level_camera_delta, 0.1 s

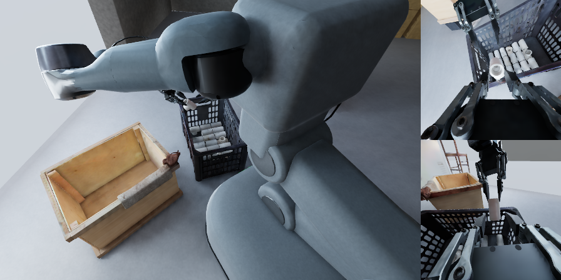R -58 630 818, -90 38 -22, -26 -5 96, 47. L -125 629 799, 61 77 22, 0 27 -96, 32. Camera 906, 0 75 66, 100 1 0

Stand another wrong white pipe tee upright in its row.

R495503499500499500501 L499500501500500500489
